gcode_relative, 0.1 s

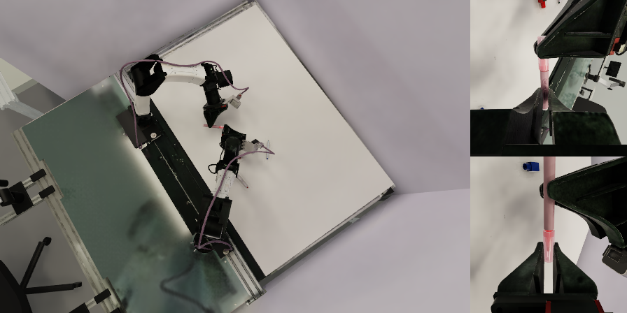R 290 44 96, 54 64 -54, 34 42 84, 13. L 245 98 99, -25 -80 -54, -37 -44 82, 10. Camera 129 -266 1318, 10 15 -98, 84 -55 0

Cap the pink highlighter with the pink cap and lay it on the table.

T1 G91 G1 X-0.2 Y-0.6 Z0.1 A0.0 B0.0 C0.0 S0.0
T2 G91 G1 X-0.1 Y-0.3 Z-0.3 A0.1 B0.3 C0.0 S0.0
